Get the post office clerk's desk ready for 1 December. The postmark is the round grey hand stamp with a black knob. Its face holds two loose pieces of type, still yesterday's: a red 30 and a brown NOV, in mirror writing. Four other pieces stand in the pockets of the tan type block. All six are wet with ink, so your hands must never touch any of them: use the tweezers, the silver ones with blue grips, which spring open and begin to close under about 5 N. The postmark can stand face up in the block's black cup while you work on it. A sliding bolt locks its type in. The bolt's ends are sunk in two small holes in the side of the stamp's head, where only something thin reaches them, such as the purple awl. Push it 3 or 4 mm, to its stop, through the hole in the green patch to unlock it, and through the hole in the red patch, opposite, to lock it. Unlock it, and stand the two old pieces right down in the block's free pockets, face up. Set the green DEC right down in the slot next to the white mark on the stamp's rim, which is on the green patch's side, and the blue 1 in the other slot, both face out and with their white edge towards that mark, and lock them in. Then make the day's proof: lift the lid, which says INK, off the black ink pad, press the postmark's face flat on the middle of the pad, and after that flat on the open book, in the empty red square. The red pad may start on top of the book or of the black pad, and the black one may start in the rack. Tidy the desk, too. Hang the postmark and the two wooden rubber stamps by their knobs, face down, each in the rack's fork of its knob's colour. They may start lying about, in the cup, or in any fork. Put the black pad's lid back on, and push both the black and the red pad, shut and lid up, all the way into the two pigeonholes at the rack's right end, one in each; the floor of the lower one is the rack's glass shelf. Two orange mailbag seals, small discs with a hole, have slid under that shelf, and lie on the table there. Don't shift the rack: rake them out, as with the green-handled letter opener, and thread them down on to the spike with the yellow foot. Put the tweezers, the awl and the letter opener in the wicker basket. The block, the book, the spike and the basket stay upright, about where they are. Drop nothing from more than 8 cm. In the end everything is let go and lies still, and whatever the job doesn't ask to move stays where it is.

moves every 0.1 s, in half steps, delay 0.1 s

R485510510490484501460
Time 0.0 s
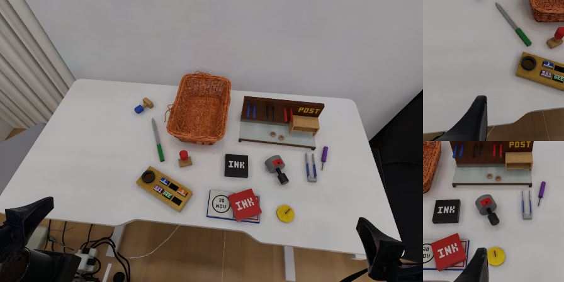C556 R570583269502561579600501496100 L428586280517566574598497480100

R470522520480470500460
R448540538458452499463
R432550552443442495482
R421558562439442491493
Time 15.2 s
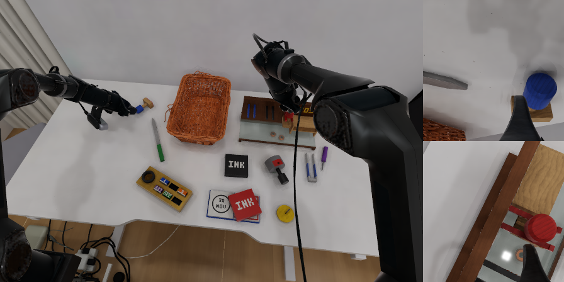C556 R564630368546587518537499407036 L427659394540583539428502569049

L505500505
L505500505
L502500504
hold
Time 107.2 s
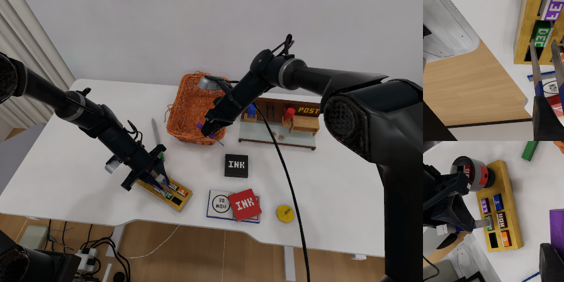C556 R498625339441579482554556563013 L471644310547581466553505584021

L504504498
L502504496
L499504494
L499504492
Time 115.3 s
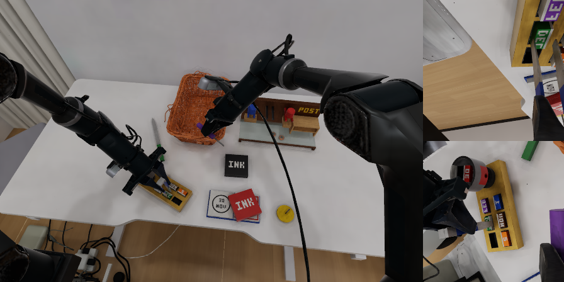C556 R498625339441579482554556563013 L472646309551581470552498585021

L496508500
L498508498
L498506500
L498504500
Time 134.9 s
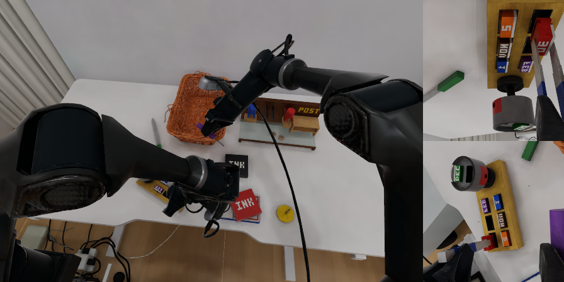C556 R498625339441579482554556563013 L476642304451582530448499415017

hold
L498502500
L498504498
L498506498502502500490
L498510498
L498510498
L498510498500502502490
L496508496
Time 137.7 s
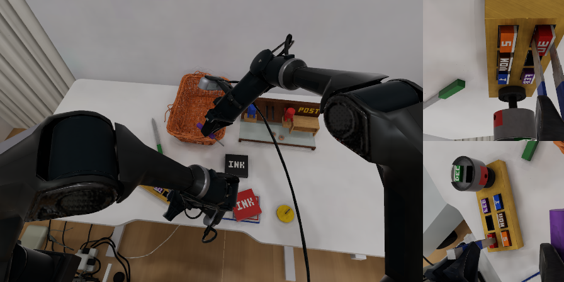C556 R498625339441579482554556563013 L476646304451581533446501416017

L500504500
hold
hold
L500500500502498500514
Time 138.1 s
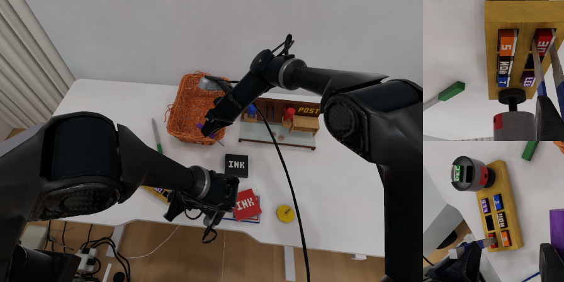C556 R498625339441579482554556563013 L476647304451581533446501416017

hold
L500500500500498500496
L500500500500500500490
hold
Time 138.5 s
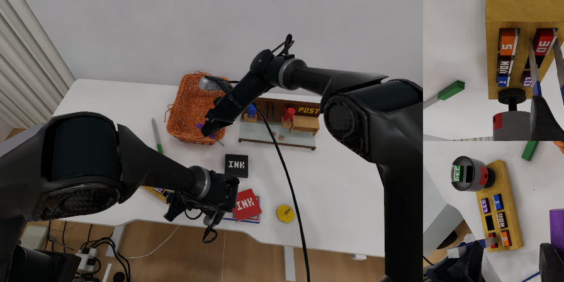C556 R498625339441579482554556563013 L476647304451581533447502415021

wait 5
L500490500
L500480498
L486462518498500500500
L474444537496498500500
L448452573492496501500
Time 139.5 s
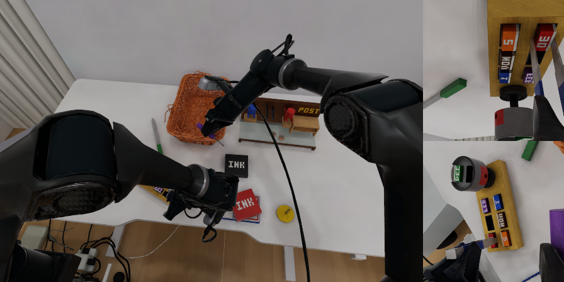C556 R498625339441579482554556563013 L476644305452581533445502416021

L429470599492494501500
L441496580494498503500
L464512553
L490514521502504498500
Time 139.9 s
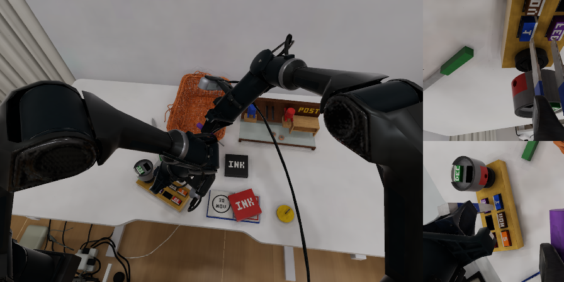C556 R498625339441579482554556563013 L466641318450582528449498414021

L499514506504504498500
L498512502
L498508502
L500504500
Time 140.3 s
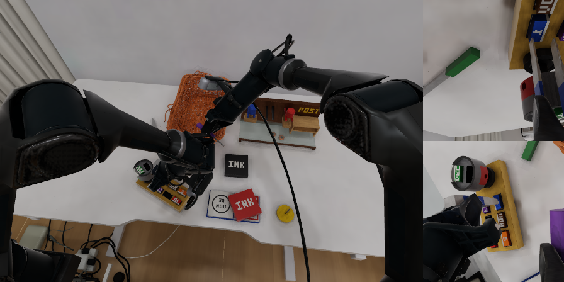C556 R498625339441579482554556563013 L466643319451582530447499415021

hold
hold
hold
L500504500
L500504500
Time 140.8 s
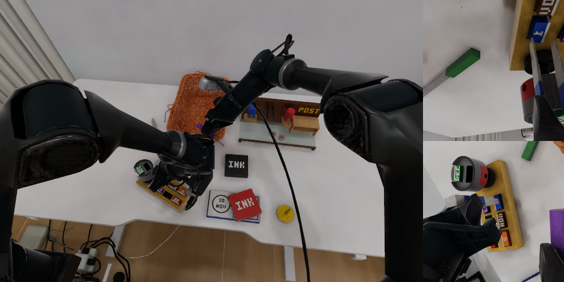C556 R498625339441579482554556563013 L466643319451582530447499415021

L502506500502500502500
L502508498
L502508498
L500504500
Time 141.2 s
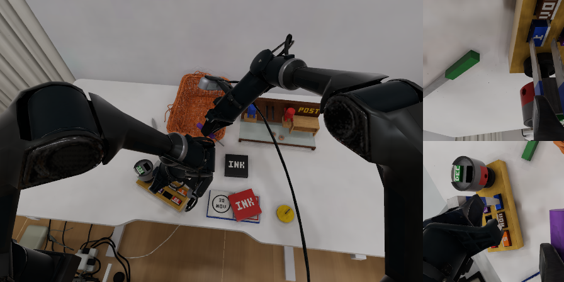C556 R498625339441579482554556563013 L466645319450581531447499415021

L502502502502500500500
hold
L500502502
L500502500
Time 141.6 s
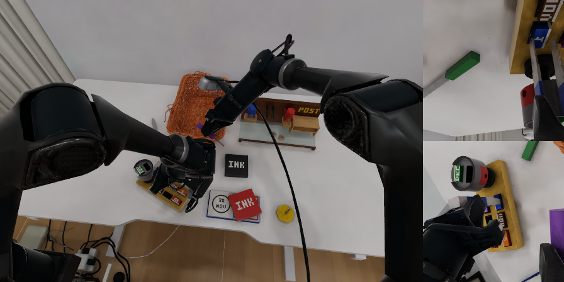C556 R498625339441579482554556563013 L466645319450581531447500415021

L500502500
L500504500502500500500
L500504500
L500506500
L500506498
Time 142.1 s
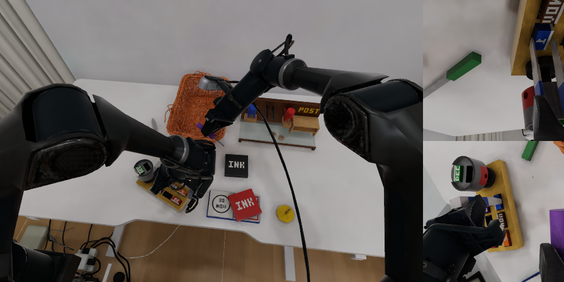C556 R498625339441579482554556563013 L466646319451581532447501415021

L500506498
L500504498
hold
hold
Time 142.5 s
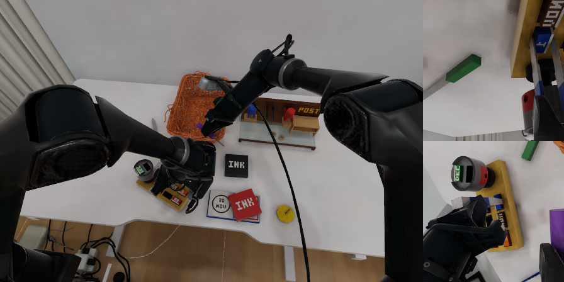C556 R498625339441579482554556563013 L466646319451581532447501415021

hold
L500504500502502502500
L500506500
L500504500
hold
L498500500502498500488
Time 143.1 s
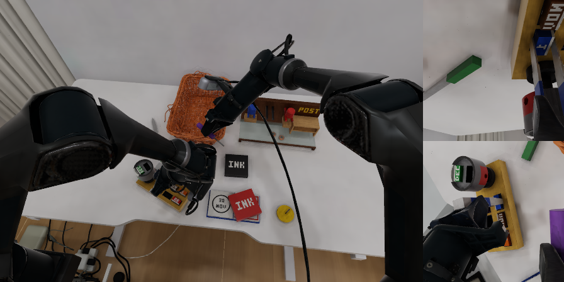C556 R498625339441579482554556563013 L466647319450580533446501416021

L500500500502498500488
L500500500500498500493
L500500500500500500493
L500500500500500500493
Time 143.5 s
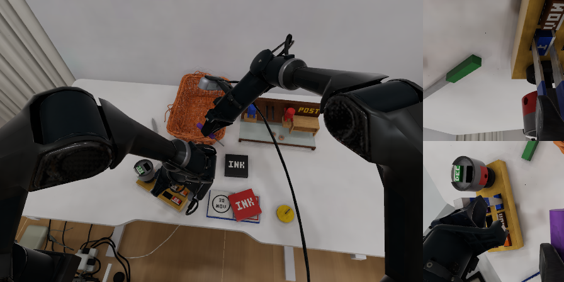C556 R498625339441579482554556563013 L466647319450580533447502416017

L500492500
L500486500
L500476500
L500466500
L498438500502500498490
L496416500504502496490
L495404505505504489490
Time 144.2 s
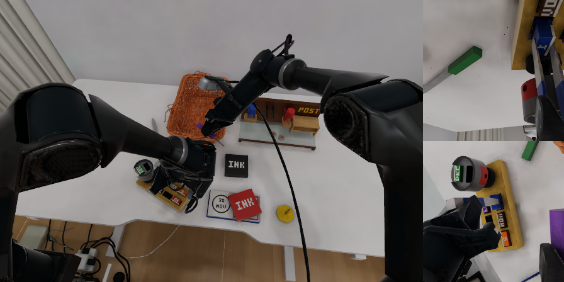C556 R498625339441579482554556563013 L466642319451580534446503416017

L490404503506504485490
L485392506510506479490
L481378508513510474490
L460410523505526489490
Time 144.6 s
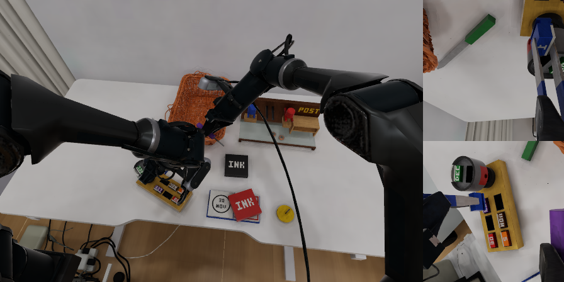C556 R498625339441579482554556563013 L465623320463583541443514419017

L442448535497542506490
L441512531486542522490
L452550524483536528490
L475550513490522519490
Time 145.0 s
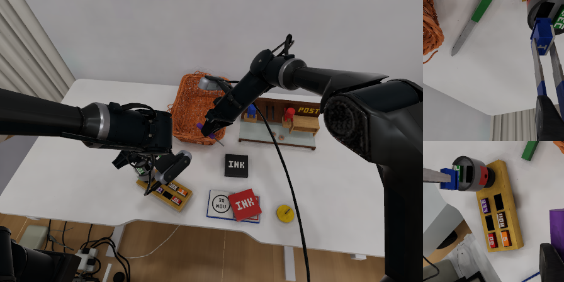C556 R498625339441579482554556563013 L456620324465583543427505432017

L491536507495514511490
L498518504500506502490
L498510504
L498506502
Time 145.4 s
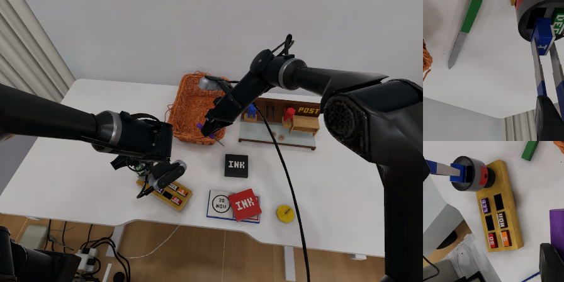C556 R498625339441579482554556563013 L455625325464582544423500436017

L498506502502500500490
L498504502
hold
hold
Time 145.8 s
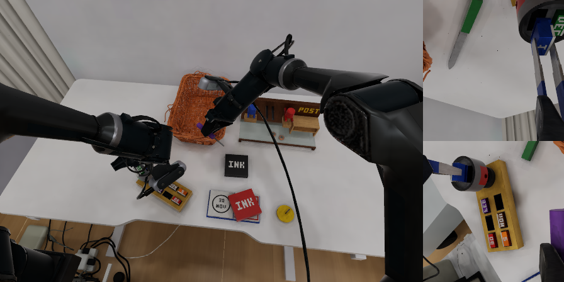C556 R498625339441579482554556563013 L454626325464582544423501436017

hold
L500502500
L502504500500502502490
L502506500500504502490
L502508500502506504490
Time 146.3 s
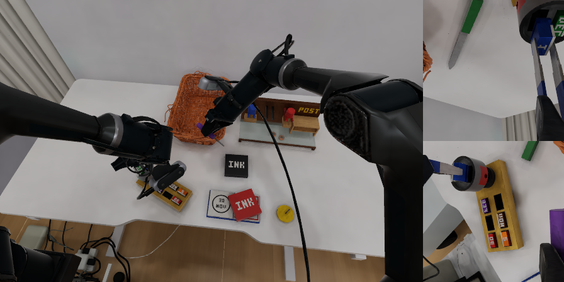C556 R498625339441579482554556563013 L454626325464582545423500437017

L502506500
L502504500
L502502500
L502502500
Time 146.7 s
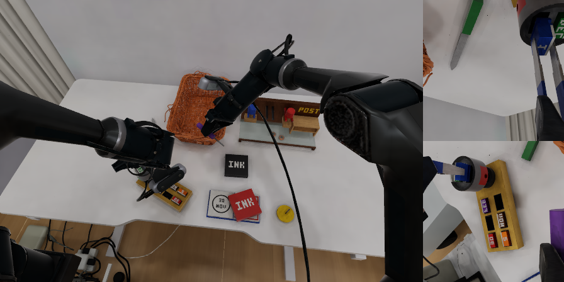C556 R498625339441579482554556563013 L454627325464581546421500438017

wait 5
L500502498
L500502498
L500504500
hold
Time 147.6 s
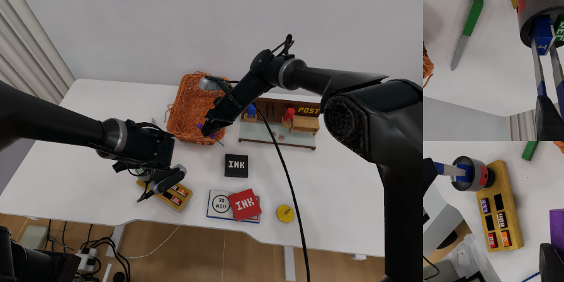C556 R498625339441579482554556563013 L455628325464581546421500438017

hold
L500502500
hold
L500504500
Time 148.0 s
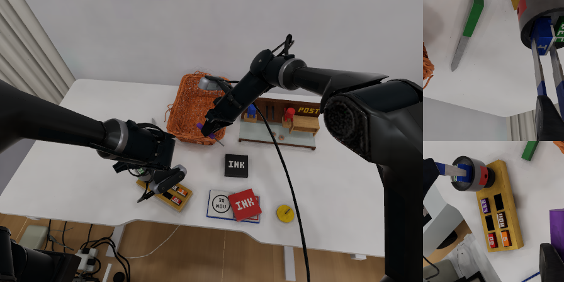C556 R498625339441579482554556563013 L455628325464581546421500439017

L500504500
L500506500
L500506500
L500506500
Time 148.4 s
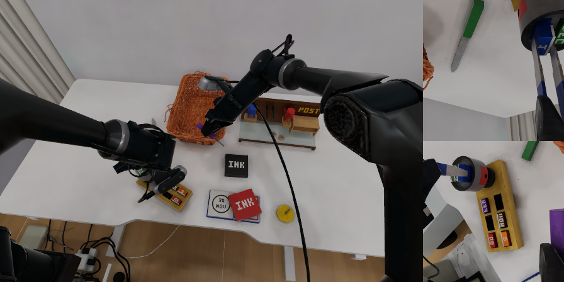C556 R498625339441579482554556563013 L455629325464581546421500438017

L500504500
hold
hold
hold
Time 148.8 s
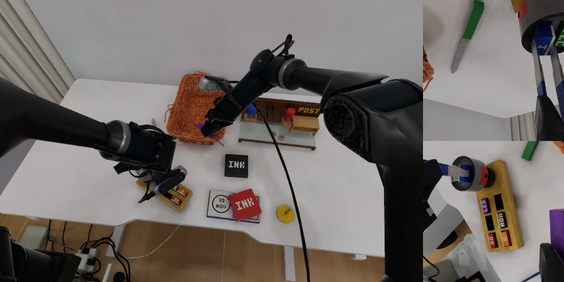C556 R498625339441579482554556563013 L455629325464581546421500439017

hold
L498504500
L498506500
L500508500
L500510500
L498510500502500498490
L498508498
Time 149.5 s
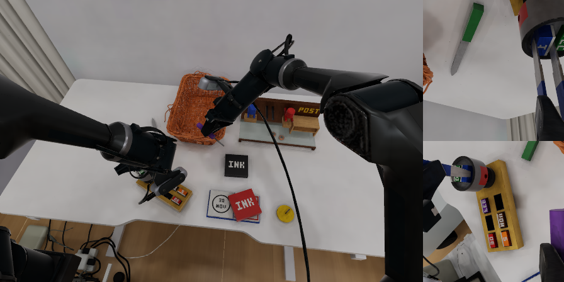C556 R498625339441579482554556563013 L455631325464581547421500439017

L498506498504498496490
L498504500
hold
hold
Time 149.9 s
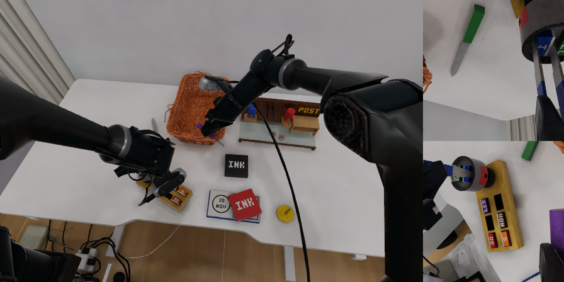C556 R498625339441579482554556563013 L454632324465581547421503438017

hold
hold
L500500500500500500514
hold
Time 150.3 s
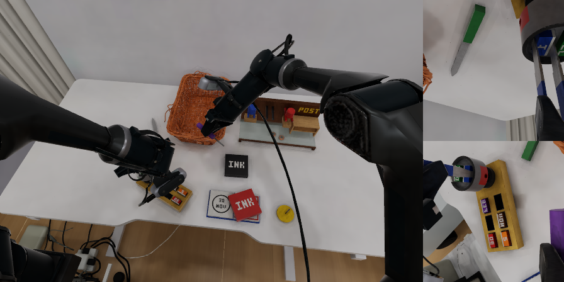C556 R498625339441579482554556563013 L454632324465581548422503438021

L500500500500500500496
L500500500500500500490
hold
hold
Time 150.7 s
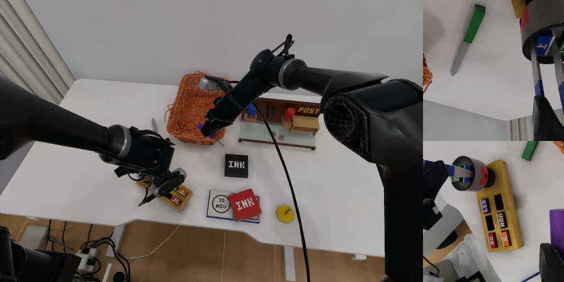C556 R498625339441579482554556563013 L454632325465581548421503438021

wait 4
L500490500
L498482500
R506496483494516497490 L496458498501490494500
R514494466489534495490 L494436497503478488500
R522494449485562490490 L485440494505450473500
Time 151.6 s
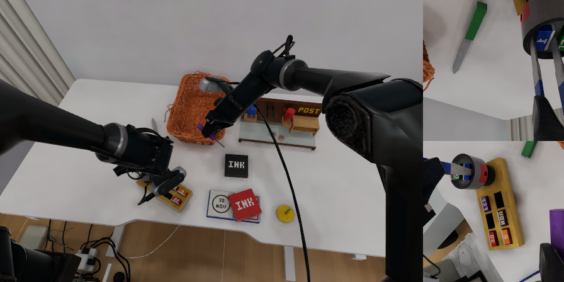C556 R499625337441579482557556560013 L454629324466581547422505437021

R523492441484582486490 L483452492507428461500
R514500446486594486490 L479464490507412453500
R507506453490600487490 L481470490506406451500
R493526473497602490490 L483472490507404453500
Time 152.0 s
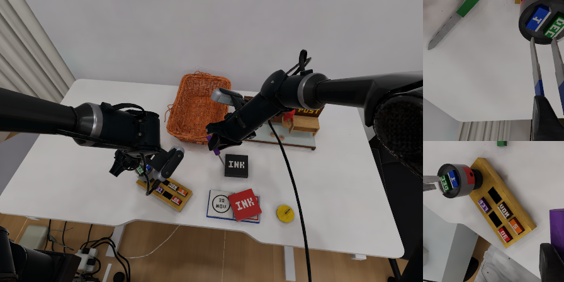C556 R503625325446584502583553518013 L451623322467588535460521411021

R484540488499604492490 L485474490505402455500
R462560517506604499490 L485478490503400457500
R444572537511602507490 L485480490503400457500
R432578556520592512490 L487482489501400462500
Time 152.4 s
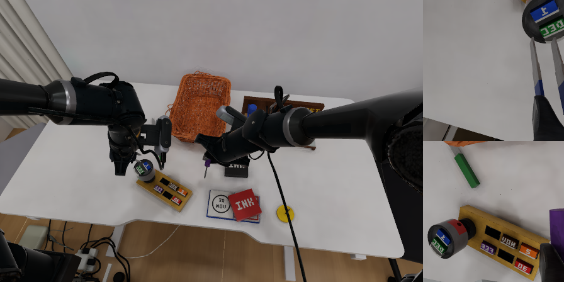C556 R498635325458585531581550471013 L448621319472594520517526405021

R445558549518564514490 L495484495501432474500
R427550565527562523490 L497486494499430474500
R413548579534556530490 L495488495497422472500
R401554586538558534490 L491488493494404468500
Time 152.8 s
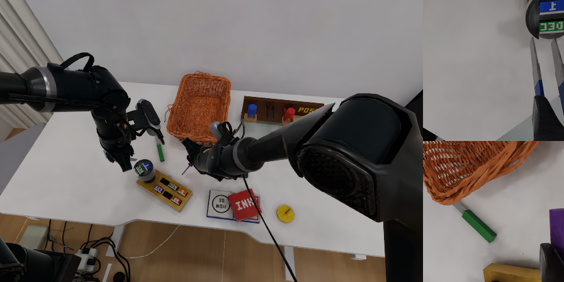C556 R489646332467580551564558450013 L446620318477597510553521418021

R419542562532544530490 L491490493492398471500
R436524540525532523490 L491490491491398471500
R462506519516518512490 L493492491489398473500
R475494507511510507490 L493496491485398476500
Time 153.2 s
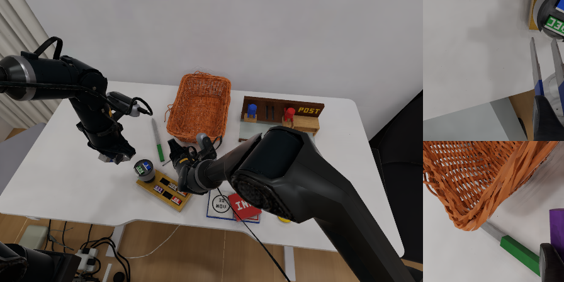C556 R476655341471566570541574447013 L444620317492600495594506466021

R484490502508504503490 L490502487481398478500
R488490501506502499490 L490504485477398479500
R490490501 L490508485474398481500
R492490501 L492512485472400481500
